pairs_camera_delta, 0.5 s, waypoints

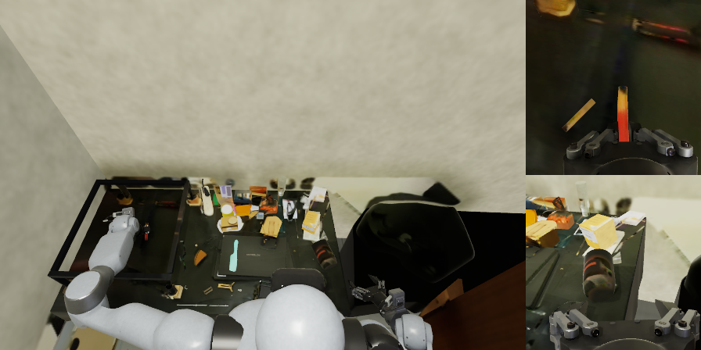R 386 415 1105, -21 -21 95, 97 -17 18, 90. L -575 282 1355, -11 26 96, 97 -18 16, 13. Camera 1276, 0 -64 -77

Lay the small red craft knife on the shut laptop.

L: position x=+119 y=-114 z=-104 rotation rx=+12.3 ry=-3.8 rz=-0.4 grip=-13
